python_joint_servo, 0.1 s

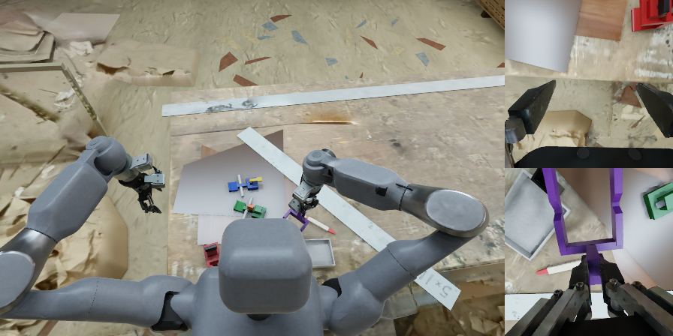R joints 89 50 -115 116 36 3 -67, 368 -182 170, 0 0 -100, 64 77 0, 14. L joints 60 36 -35 -105 -55 20 77, 354 339 256, 4 -26 -97, -99 -17 0, 88. Camera -113 31 1141, 57 -2 -82, 0 -100 2
right.servo_j([1.556, 0.868, -2.007, 2.024, 0.620, 0.045, -1.170])
right.gripper.move(0.014)
left.servo_j([1.049, 0.620, -0.612, -1.837, -0.963, 0.342, 1.344])
left.gripper.move(0.088)

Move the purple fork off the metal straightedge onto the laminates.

right.servo_j([1.537, 0.936, -1.949, 2.047, 0.634, 0.072, -1.147])
right.gripper.move(0.000)
